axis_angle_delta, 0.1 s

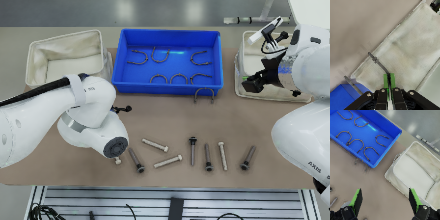R 445 -233 291, 64 16 -75, 53 -80 28, 86. L 505 295 78, 76 46 -46, -1 72 69, 5. Camera -1 0 853, 49 3 -87, 2 -100 -2

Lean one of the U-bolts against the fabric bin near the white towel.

right gripper: 8.7
left position: 0.1 0.2 0.0; rotation: 0.54 -0.08 -0.84 0.4; gripper: 0.0
